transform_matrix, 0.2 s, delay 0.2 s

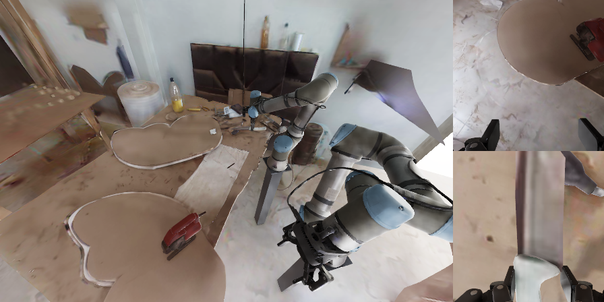R 84 -663 98, 0 0 -100, -32 -95 0, 53. L 379 371 430, 49 0 -87, 0 -100 0, 88. Camera 580 462 1005, -17 -69 -70, -97 23 0
right matrix: 0.947 -0.321 -0.003 0.084 -0.321 -0.947 0.001 -0.663 -0.003 0.000 -1.000 0.098; gripper: 0.053
left matrix: 0.872 0.000 0.489 0.379 0.000 -1.000 -0.001 0.371 0.489 0.001 -0.872 0.430; gripper: 0.088

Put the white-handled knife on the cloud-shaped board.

right matrix: 0.955 -0.296 -0.002 0.101 -0.296 -0.955 0.000 -0.666 -0.002 0.001 -1.000 0.105; gripper: 0.013
